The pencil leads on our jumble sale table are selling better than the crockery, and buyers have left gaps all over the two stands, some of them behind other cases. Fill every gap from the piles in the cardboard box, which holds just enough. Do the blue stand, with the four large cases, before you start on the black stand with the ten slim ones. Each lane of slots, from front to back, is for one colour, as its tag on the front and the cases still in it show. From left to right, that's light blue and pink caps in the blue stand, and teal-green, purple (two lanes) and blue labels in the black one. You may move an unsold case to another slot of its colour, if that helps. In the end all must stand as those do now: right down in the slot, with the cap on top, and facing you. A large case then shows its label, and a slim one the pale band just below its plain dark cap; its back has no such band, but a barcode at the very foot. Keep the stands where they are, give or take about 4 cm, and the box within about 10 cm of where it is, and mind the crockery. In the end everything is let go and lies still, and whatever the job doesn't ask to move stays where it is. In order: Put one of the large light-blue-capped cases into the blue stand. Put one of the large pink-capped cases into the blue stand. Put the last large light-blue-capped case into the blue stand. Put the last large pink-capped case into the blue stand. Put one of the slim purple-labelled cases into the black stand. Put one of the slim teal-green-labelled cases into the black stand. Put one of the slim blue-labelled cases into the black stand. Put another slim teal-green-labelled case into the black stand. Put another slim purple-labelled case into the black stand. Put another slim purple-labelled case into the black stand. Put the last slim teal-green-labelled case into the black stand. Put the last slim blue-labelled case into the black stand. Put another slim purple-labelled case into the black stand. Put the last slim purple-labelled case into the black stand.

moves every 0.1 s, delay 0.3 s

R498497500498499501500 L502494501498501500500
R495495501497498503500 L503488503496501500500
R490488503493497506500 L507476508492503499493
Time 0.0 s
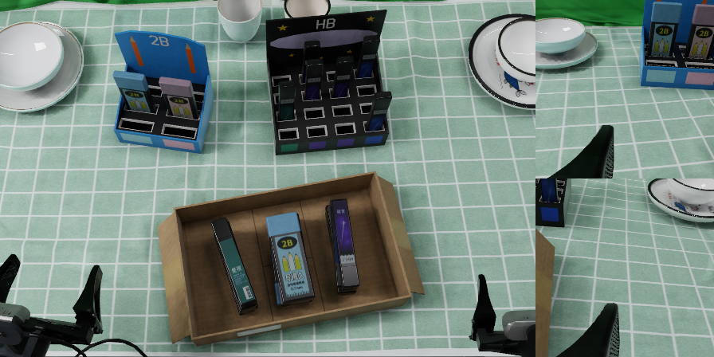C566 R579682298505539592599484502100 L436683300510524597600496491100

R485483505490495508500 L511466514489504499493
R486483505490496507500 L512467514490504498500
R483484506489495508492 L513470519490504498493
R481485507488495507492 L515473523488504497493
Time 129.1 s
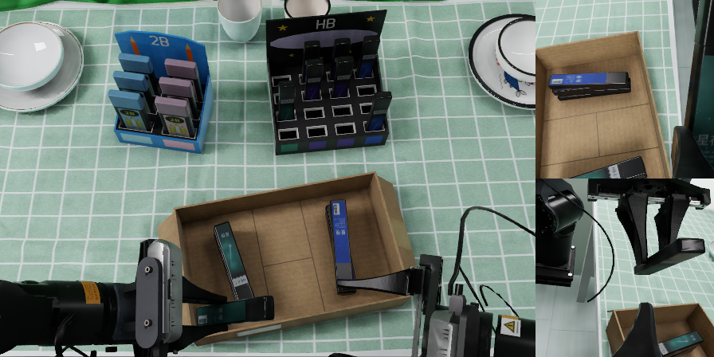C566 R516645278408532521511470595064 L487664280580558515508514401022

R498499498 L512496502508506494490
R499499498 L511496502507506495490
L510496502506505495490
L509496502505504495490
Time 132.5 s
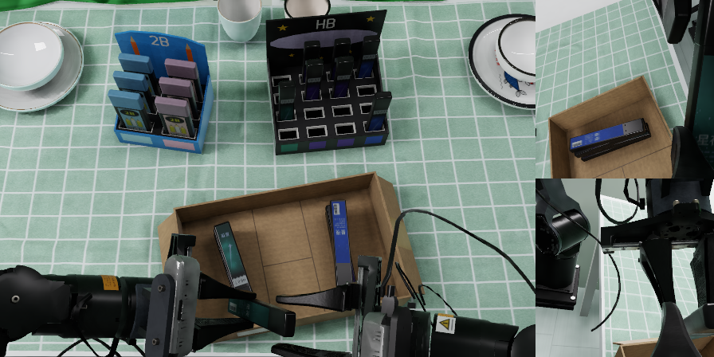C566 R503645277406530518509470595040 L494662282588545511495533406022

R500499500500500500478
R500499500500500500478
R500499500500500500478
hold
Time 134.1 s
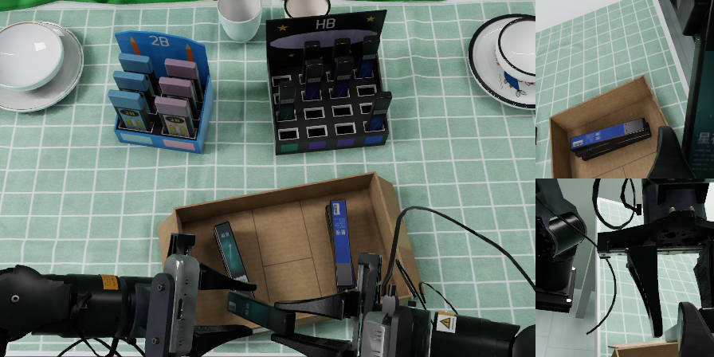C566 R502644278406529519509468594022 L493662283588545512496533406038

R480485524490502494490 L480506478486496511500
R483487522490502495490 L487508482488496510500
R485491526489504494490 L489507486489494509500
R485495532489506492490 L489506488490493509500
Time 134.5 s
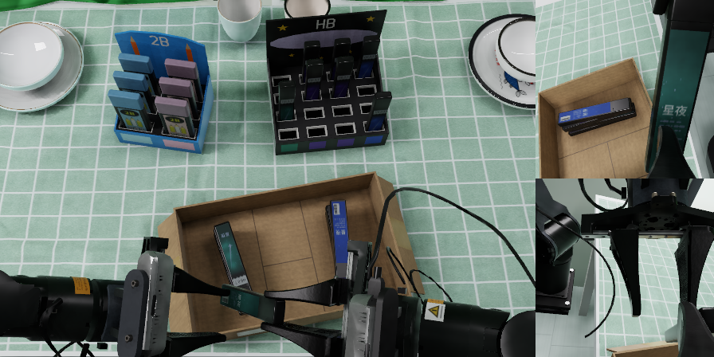C566 R499641281407532519510472596022 L486661279585552510497523403038

R485494535488507491490 L489506489490493509500
R488497539488509491490 L489506492490491509500
R490500542489511491490 L488506494490490509500
R492501540490511492490 L488505495491490508500
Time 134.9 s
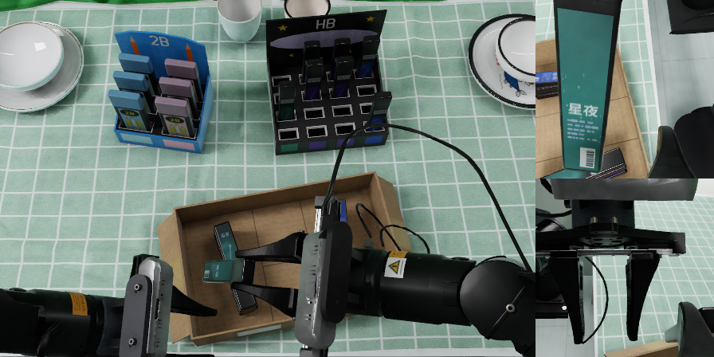C566 R492638290411542518512484598022 L483664275578562508503509400038

R495503542491513492490 L488504498492489508500
R497503544491514492490 L489503500493488508500
R499503542492514493490 L490502501494488508500
R501504543493515493490 L490501503494487508500
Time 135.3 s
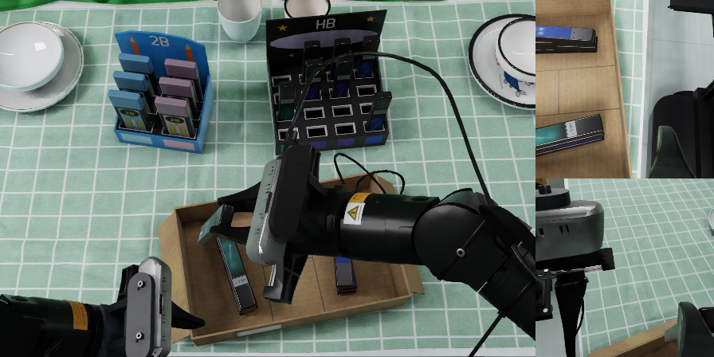C566 R488638303418553522522494597022 L480667272571570507513497401038

R503504544493516494490 L490501506494485507500
R505504542494515495490 L491500508495485506500
R507504543495516495490 L492500509495485506505
R508504544496517495490 L493499511496484506505
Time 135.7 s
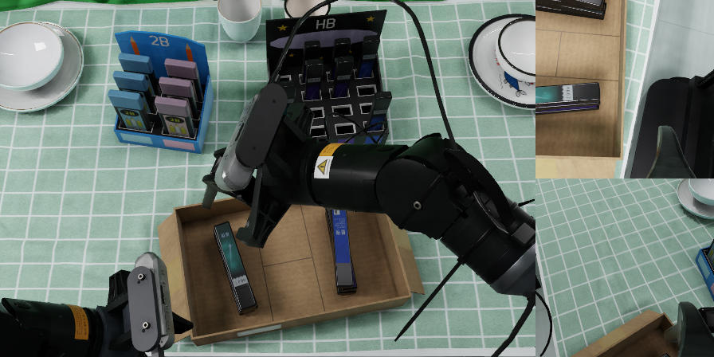C566 R486640317427561529536500593022 L477668271563577510527490404038

R508503540496517496490 L494498511497485505500
R511503542497518497490 L495499514496484505500
R513503543497519497490 L496499516496483505500
R512502539498517498490 L497499515497484504500
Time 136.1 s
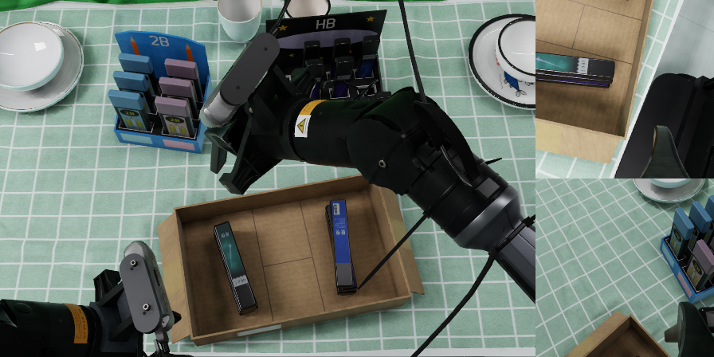C566 R487641330436567537552503585022 L475668273557581515543486411043

R514501540499518498490 L498498517498483504505
R516501542499519498490 L499498519498482504505
R515500537499517499490 L500497518499484503500
R518500538500518499490 L502496521499482502500
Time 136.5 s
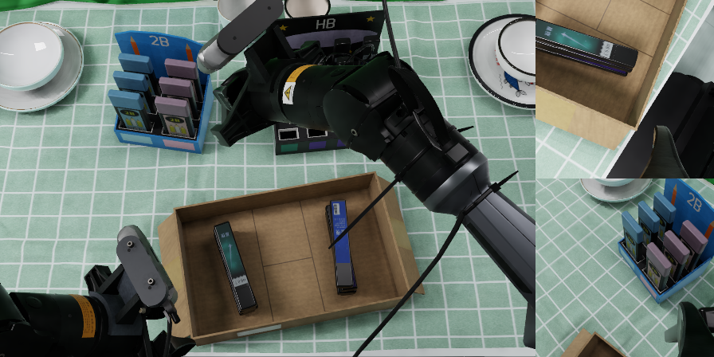C566 R489643343446571546568504573022 L474668276549585519559484421044

R520500540501520500490 L504496523499481502500
R518499534501517500490 L504496521500483501500
R520498535502518501490 L506496524501482501507
R522498537502520501490 L508497527500480502507
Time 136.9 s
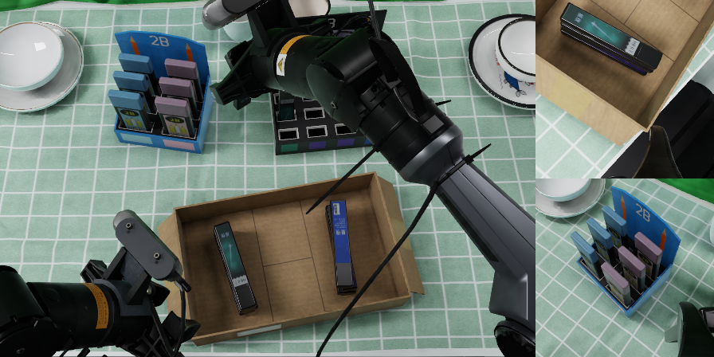C566 R492644355457572554581503559022 L475668281541588524573483434047

R519497531502517501490 L508496523501484501500
R523497532503518501490 L509497526501483501500
R525497535504520501490 L512498529501481501500
R521496528504516501490 L510498524502484500500
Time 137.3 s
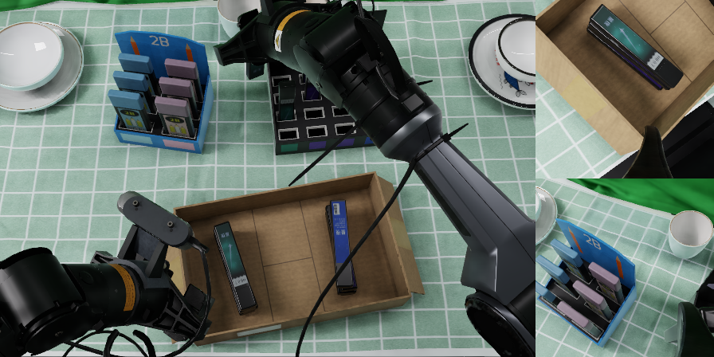C566 R496645366468571563591504542022 L478669287533590528586484451054

R519509525501515500490 L512500526502483500508
R516521524499513499490 L515502530502481500508
R513520519498511499490 L513501526502484500500
R509527515496508498490 L513503525503485500500
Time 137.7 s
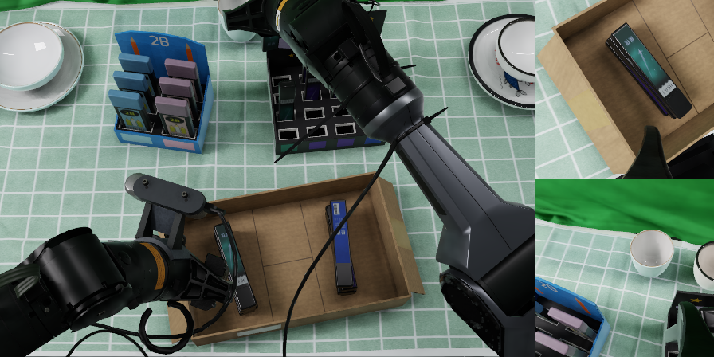C566 R501646376479569569597504524022 L482670294525591532594486468056

R506529511495505497490 L513503525503487500500
R504528509496503497490 L513504524503487500500
R504527507497503497490 L510502520503490499500
R505523506498502498490 L507499514503494499500
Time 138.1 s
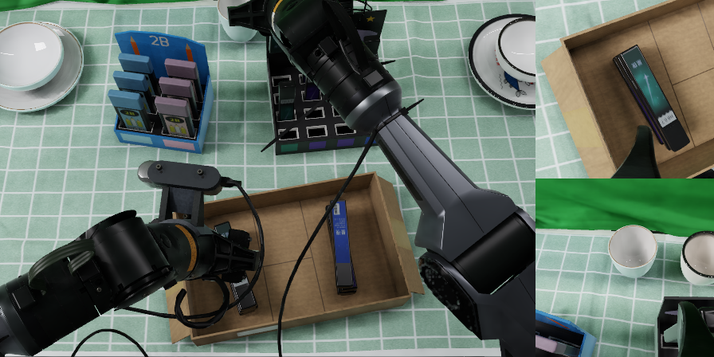C566 R503655381487572568599504514022 L486673301517592535598487486061

R505519505 L505497511503496499500
R504515505500501499490 L504496510503498500500
R504511506 L503496509503498500500
R505506505 L503496507503499500500
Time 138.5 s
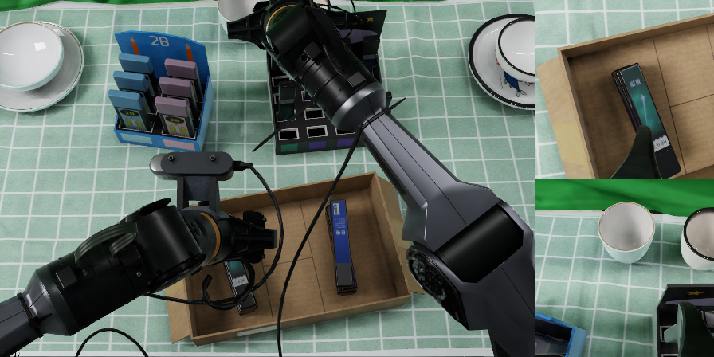C566 R503664382491576565599502512023 L490675306513592537599488496061

R505505505 L501496506503499500500
R504505504 L501496505
R504504504 L501495505
R504505505501501499490 L501495505
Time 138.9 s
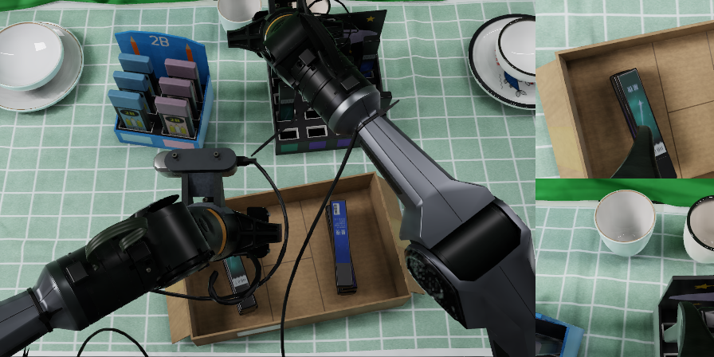C566 R503669382492577564599501511023 L491676308512592538599488499061

R504503504 L500496504
R504501504 L500498502
R504498504
R504497503
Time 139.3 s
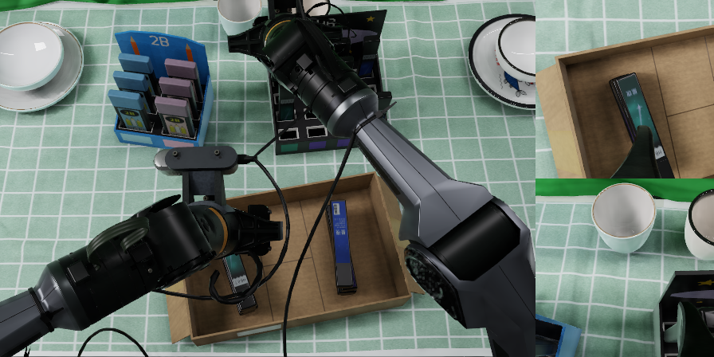C566 R503672382492577563599501511023 L491675308511591539599488499061

R504497503
R504497503
R504497503
R503497502
R502497501
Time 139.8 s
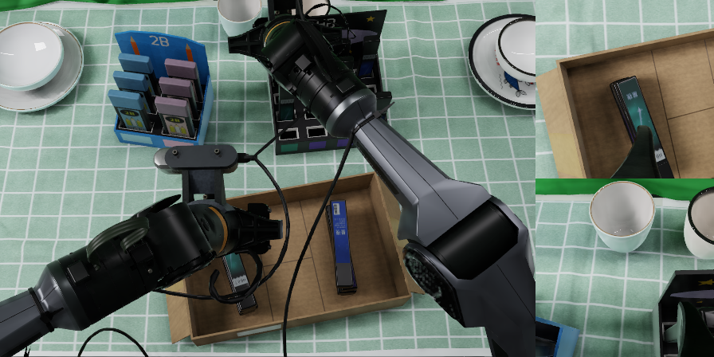C566 R503673383493577564599501511023 L491675309511591540599488499061

R501498500
R500498500
R500498500
R500497500
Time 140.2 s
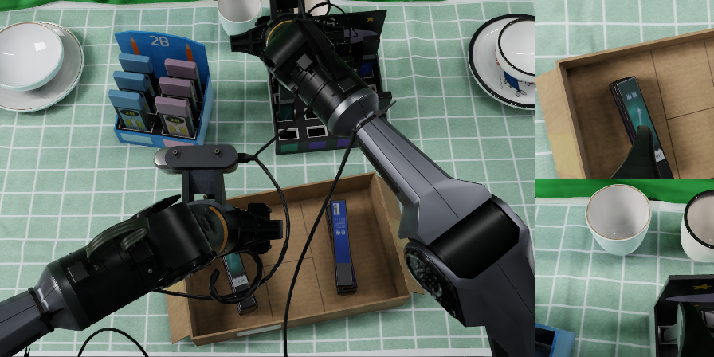C566 R504672383493576564599500510023 L491675309511591540599488499061

R500498500
R500498500
R500498500
R500498500
R500498500
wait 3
R500501500
R500503501
R500506501
R500509501
R500509500
R500509500
R500510500
R500510500
R500511500
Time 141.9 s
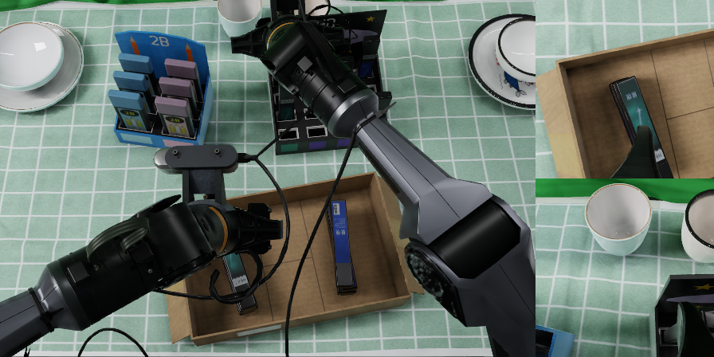C566 R504674384493576565599501510023 L491675309511591540599488499061

R500511500
R500511500
R500511500
R500511500
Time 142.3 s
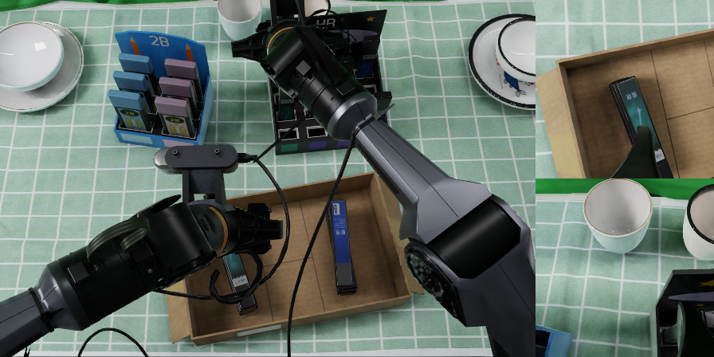C566 R504676384493576565599501510023 L491675309511591540599488499061

R500511500
R500512500
R500513500
R500513499
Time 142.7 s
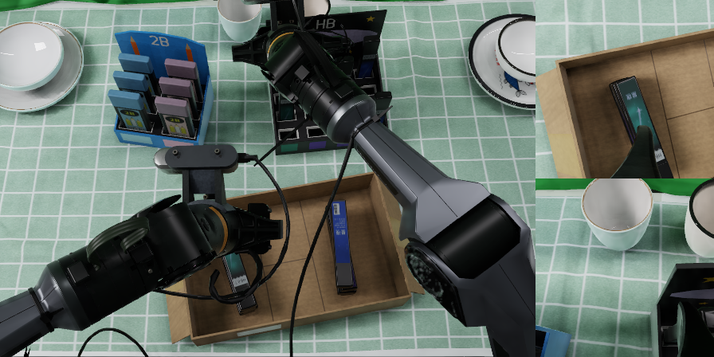C566 R504679384493576565599501510023 L491675309511591540599488499061

R500513499
R500514500
R500513500
R500511500
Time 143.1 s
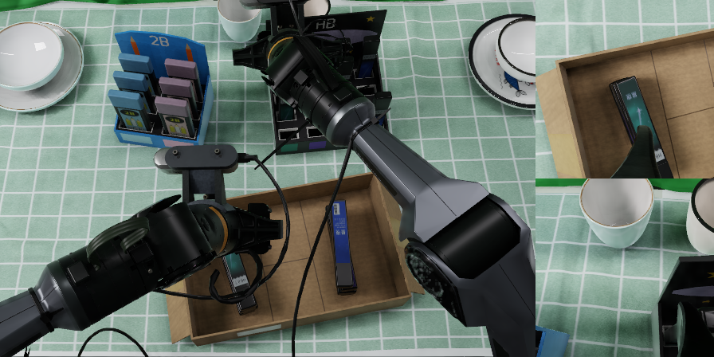C566 R504681384493576565599501510023 L491675309511591540599488499061

R500510499
R500509499
R500508499
R500508499
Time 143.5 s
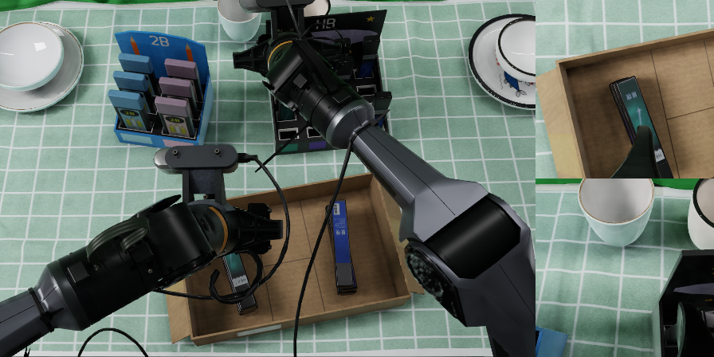C566 R504682384492575565599501510023 L491675309511591540599488499061

R500508499
R500507500
R499506500
R500505500
R500503500
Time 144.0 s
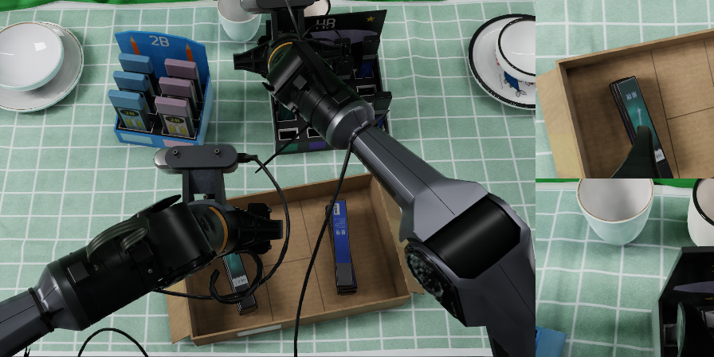C566 R504683384493576565599501510023 L491675309511591540599488499061

hold
hold
hold
R499500500500500500514
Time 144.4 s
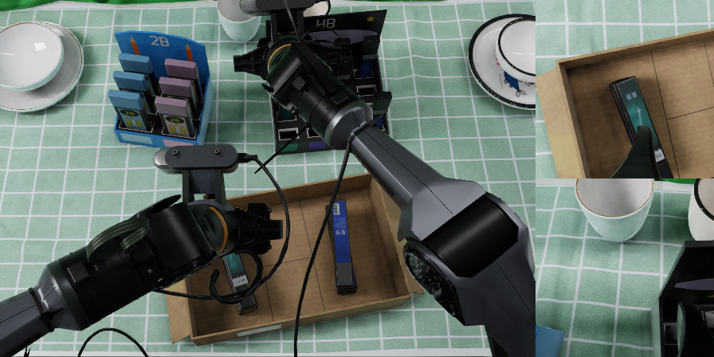C566 R504684383493576565599500510023 L491675309511591540599488499061

R499500500500500500511
R500500500500500500508
hold
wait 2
R500494498
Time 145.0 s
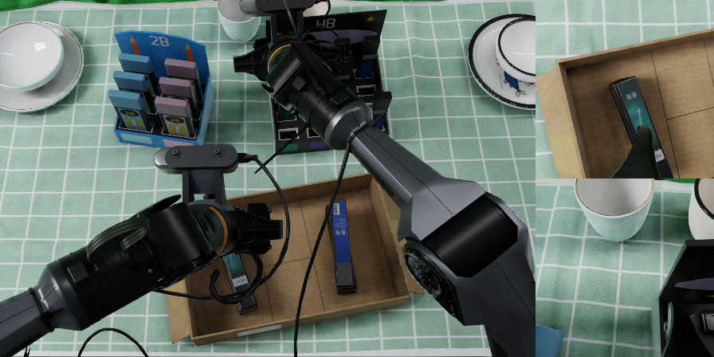C566 R504684383493576564599500510033 L491675309511591540599488499061

R500488495
R504476491
R509463487499500501500
R509462487
R515462486 L504499501
R523464487498499502500 L508499501500500499500
R530464487497499502500 L511500501
R534467484496498502500 L521502501500500499500
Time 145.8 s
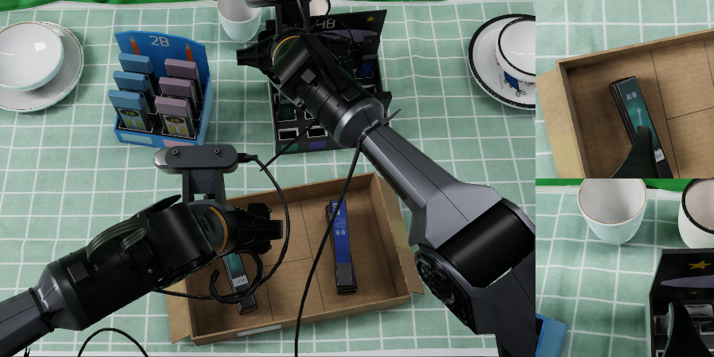C566 R506676381493576564599501511032 L491675309511591540599488499061

R534470481496498502500 L530503501
R533472478496497502500 L536502501500500498500
R533477475497496502511 L539503499
R534482472497496503511 L541504497500499498500
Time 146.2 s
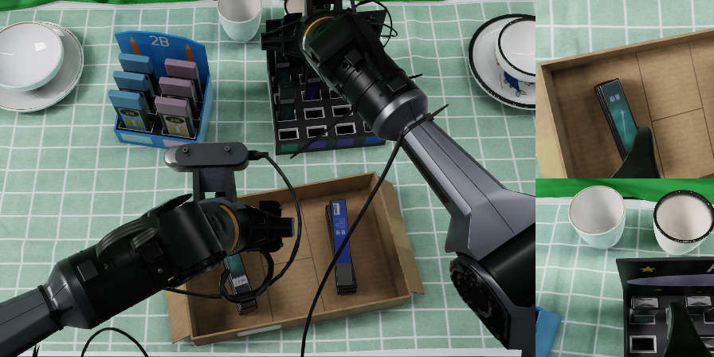C566 R514664378490577563599503512032 L496673309514590541599486498061

R534485471497495503506 L542505495500499498500
R522489480499496503500 L528506496
R520494479500496504512 L525507495500499500500
R522500475501497505512 L526507494500499500500
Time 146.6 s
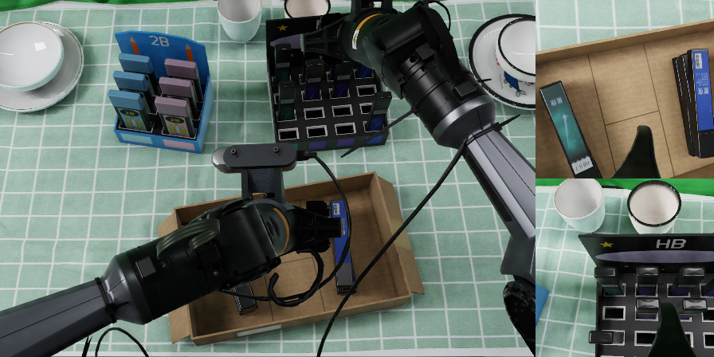C566 R526658371486579560599506515043 L510673309518589541598482498061

R526503472500497505506 L529508493500499500500
R518500480501498504500 L521507495
R514501483502498503510 L512507496499499501500
R511504484502499503510 L506506498
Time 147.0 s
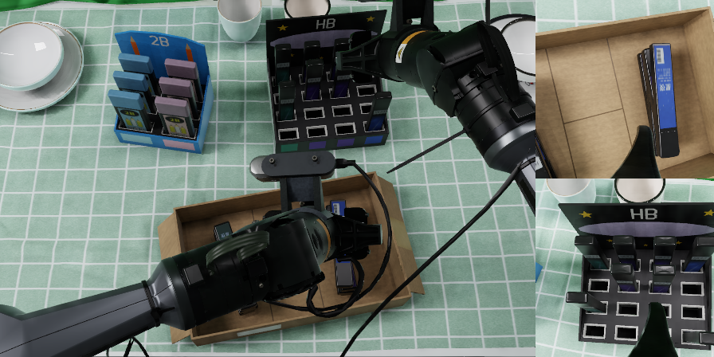C566 R535657363482580558598509518054 L520674307520588542598478498061

R512505485501500503505 L504506498
R510504487501500503500 L503506498
R508502489501500503500 L502506498
R506501491502500503500 L501506499
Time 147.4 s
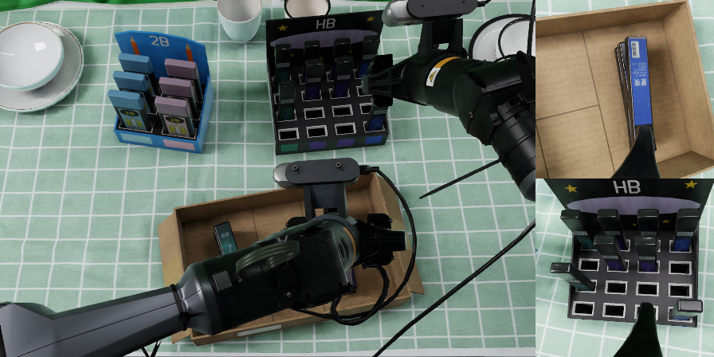C566 R540660357480579558597511519064 L526674306522588542597477499061

R504499494 L499506499
R503498495 L498506500
R503499494 L497506500
R504500493 L496506500
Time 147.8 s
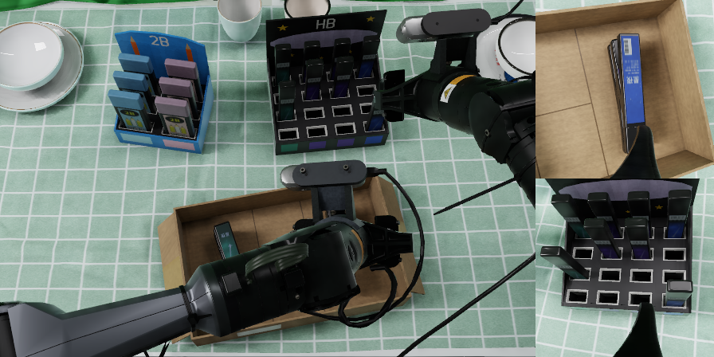C566 R543662354478579558597513519064 L528675305522588542597476499061

R504501493 L496506500
R503499495 L497504500
R501497497 L498503500
R500496499 L499502500
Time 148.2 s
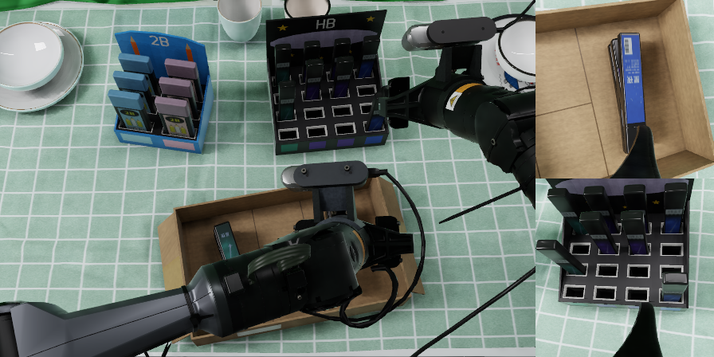C566 R545663353478578558597513519064 L528675305521588542597477499061

R500496499
R500496499
R500496499
R499496499
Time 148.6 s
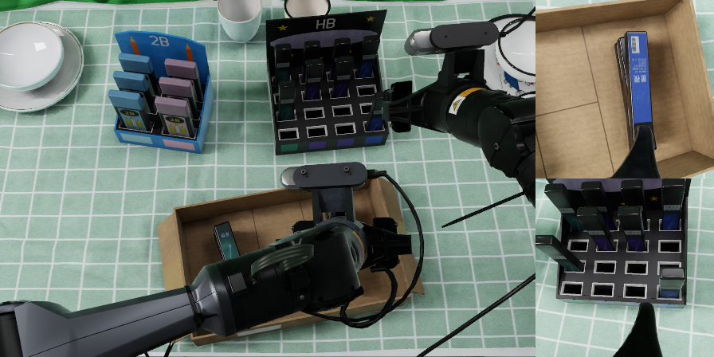C566 R545663352478578558597513519064 L527676305519589541598479499061

R499498499
hold
hold
hold
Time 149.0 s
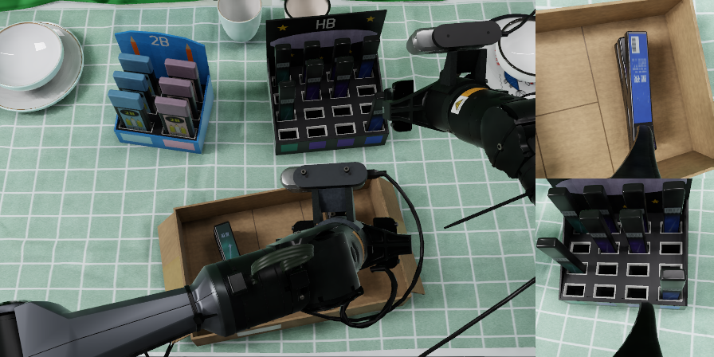C566 R545663352477578559597514519064 L527676305519589541598479499061

hold
R504495495501499499500 L500503503
R509491490502497497500 L500507506500499502500
R514485480503494494500 L500517514499498505483
R518483471503491492500 L499525521498497507483
R514488474501492493500 L497522519498498507490
R511490469501491491500 L495523520498498508494
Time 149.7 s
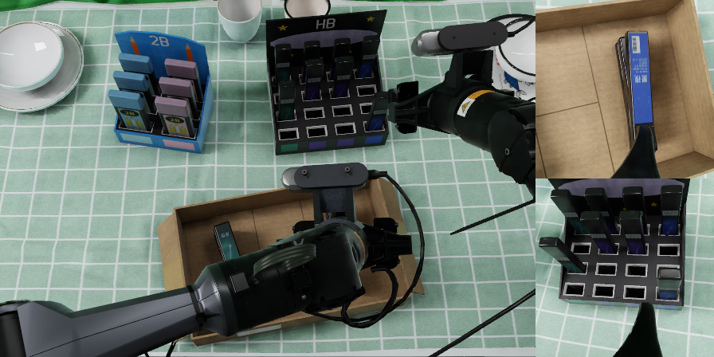C566 R547660350477576561597512521064 L527677306518589541598480500058

R508491464501489490500 L495525520497498508495
R508492462501489489500 L495526519496498508500
R506495460501487488500 L495527514496498509500
R504499457501487487500 L495526510496497508500
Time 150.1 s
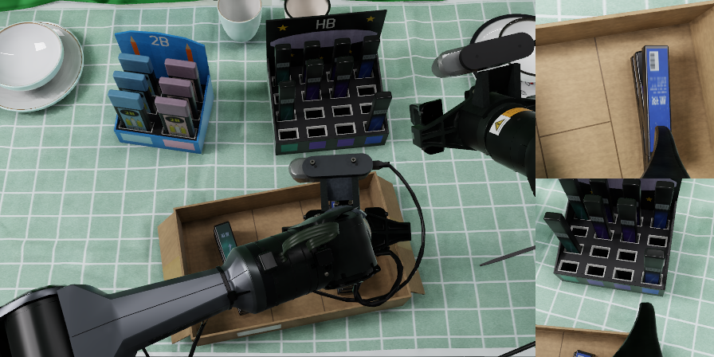C566 R551654342477575562595504531064 L527685312510591540599488502041

R503501461500488488500 L495522506496497507500
R501505460500488487500 L496518503497498505500
R500507458500487486500 L497514502497498504500
R500508463500488487500 L498510501498498503500
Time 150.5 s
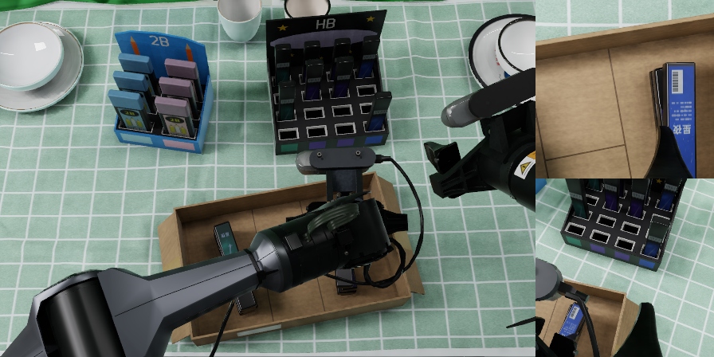C566 R553650329477575562590492543064 L526694316501593537600497504040

R502511463501488486500 L498508501
R502514461502487485500 L498507501
R503513468502490487500 L498505502
R505513471504490487500 L498504502
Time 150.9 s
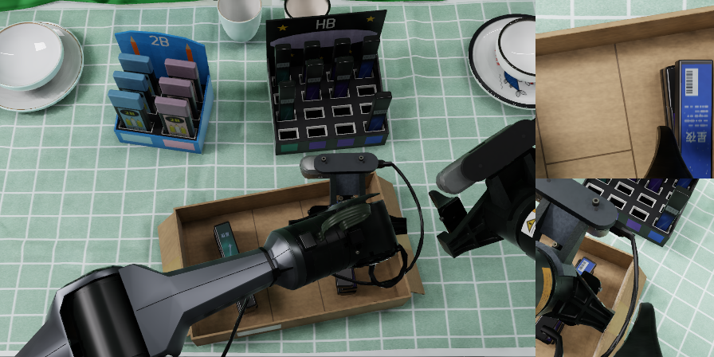C566 R552651316478576561581480555064 L526699317497593536600502505040

R506514472507489486500 L497503502
R504512477512488487500 L497502502
R503508484515489490500 L497502501
R497500493518489496500 L497502501
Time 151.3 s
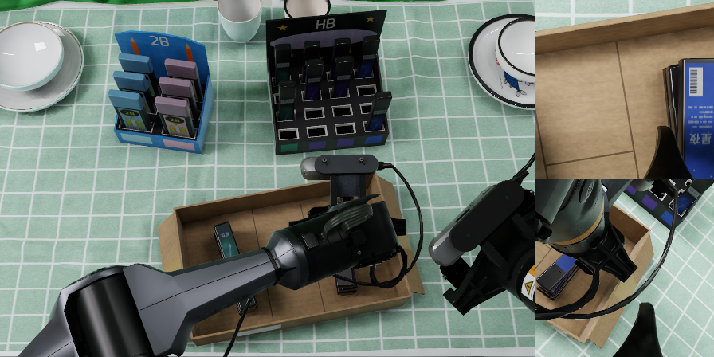C566 R552654305479576562569466564064 L526700317496594535600503505040

R491495498519489500500 L497502501
R484490500518489505500 L498502500
R480486500518489508500 L498501500
R477483498516489511500 L499501500499500500460
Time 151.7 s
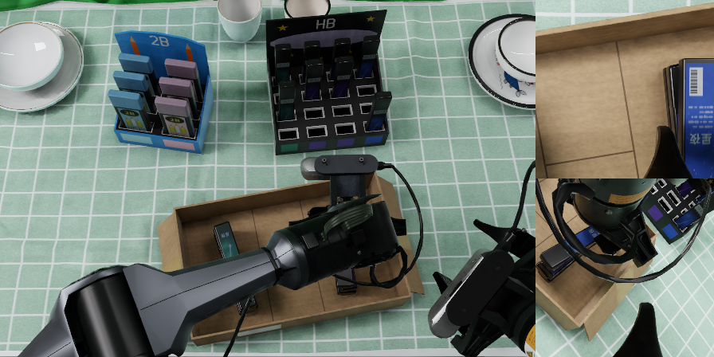C566 R551656299474565571554449567064 L526700317496594535600503505040

R475481496515488513500 L500500500499500500460
R477482494512489513500 L501494499500501498475
R477482492511489513500 L501488499501502497495
R481485493508491510500 L499474500502502493500
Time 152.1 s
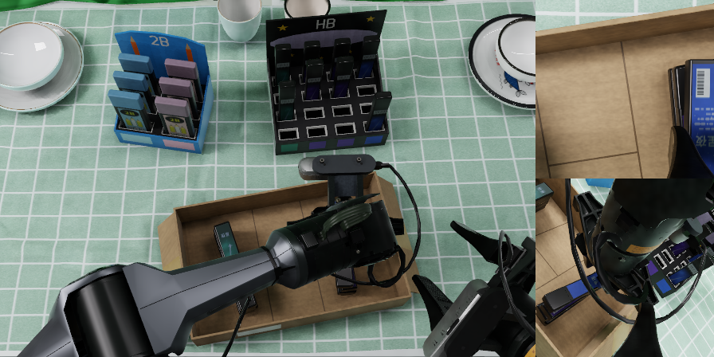C566 R543652297456548576549442565064 L525701317495594535600503506015

R487489495505494508500 L498460500502502489500
R493492498503497504500 L499462501502502490500
R496496499502499502500 L488468500497500490500
R498497500 L476473499493498490500
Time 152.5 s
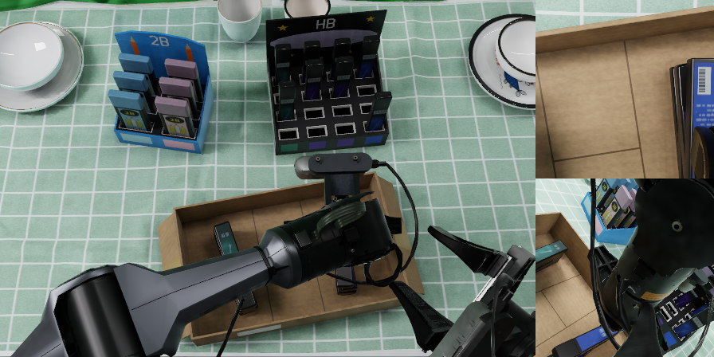C566 R537648294442534574548442565064 L524697316497594535600500506000

R500498501 L471476498491497489500
R502499503 L469475496490497487500
R503499504 L469475493489496486500
R502499503 L476479493491497488500
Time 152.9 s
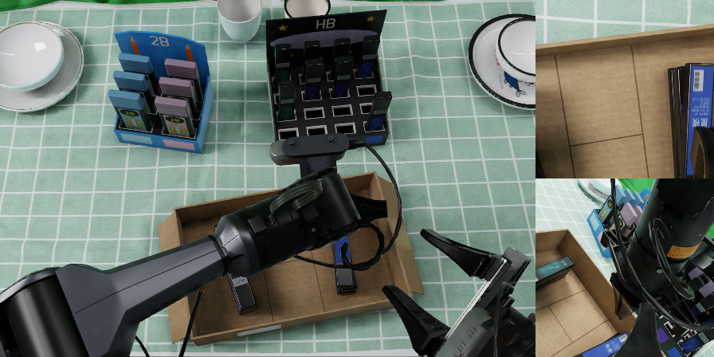C566 R535647293438531572548443566064 L519687317506595531599491509000

R501500502 L480479490491496486500
L482479487490496484500
L489478485489495481500
L496477486489495479500
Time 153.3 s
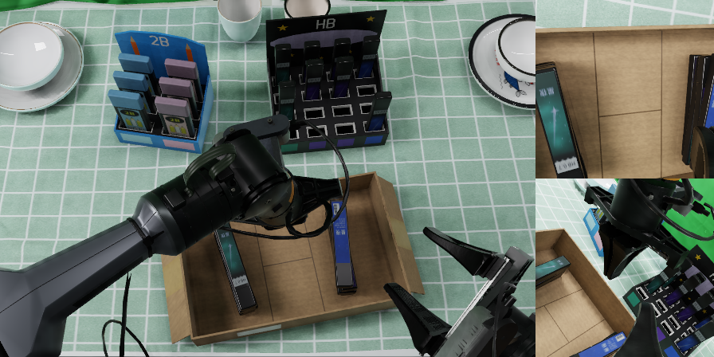C566 R535646294439531573549442565064 L508680315516597520596480518000

L506478488489495478500
L512479489489494478500
L519479492490494479500
L523478495490493479500
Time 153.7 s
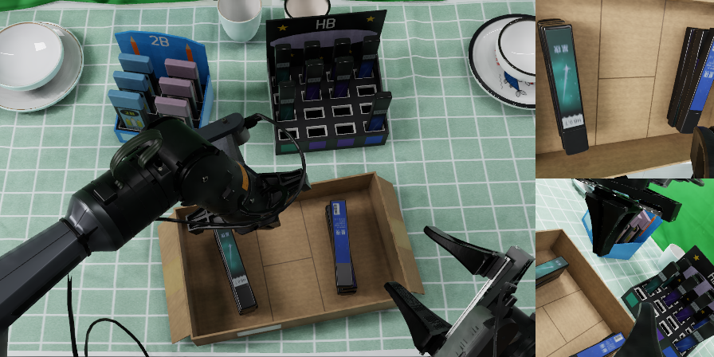C566 R535646294439530573549442565064 L504674311533594509590466528000

L527478498490493479500
L529477500489493480500
L531479503489493481500
L530483505489494484500
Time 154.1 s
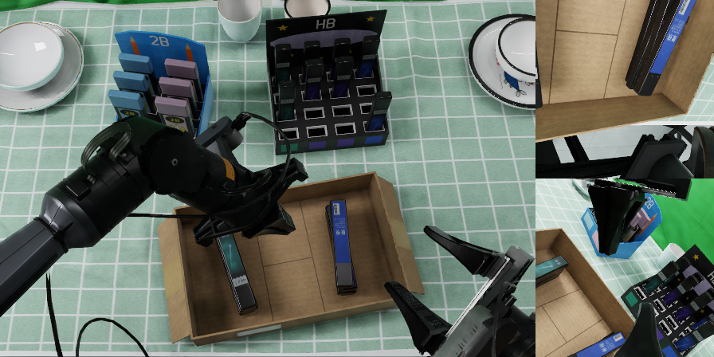C566 R535646294439530573549442565064 L509668308552585500578452541000

L526486507492494486500
L522487508494495489500
L518488508495496491500
L516490507496497492500
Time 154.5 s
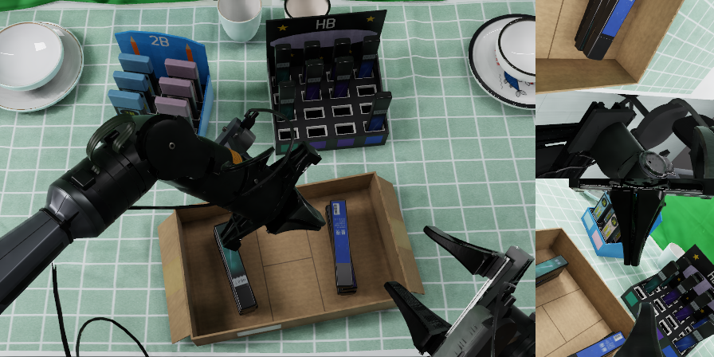C566 R535646294439531573549442565064 L517662308567574494564446554000

L514491506497497493500
L513491506498497494500
L510492506499498495500
L510492506499498495500
